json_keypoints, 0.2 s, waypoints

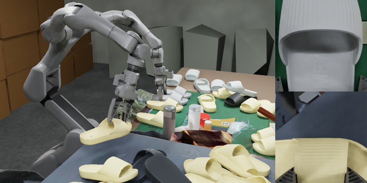R 473 -434 245, -20 -32 -93, 52 77 -38, 71. L 442 470 23, 17 0 -99, -1 -100 0, 110. Camera 1026 -1664 879, -32 88 -34, 94 34 0
{"right": {"points": [497.0, -396.2, 356.4, 449.2, -469.1, 262.3, 496.0, -399.3, 228.1]}, "left": {"points": [422.3, 470.2, 141.8, 441.9, 404.9, 23.6, 443.0, 534.8, 23.4]}}

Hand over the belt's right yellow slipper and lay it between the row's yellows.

{"right": {"points": [495.7, -375.5, 360.1, 445.8, -439.8, 262.4, 496.7, -379.6, 233.0]}, "left": {"points": [420.1, 469.7, 164.6, 439.5, 404.0, 46.1, 440.8, 535.6, 46.4]}}
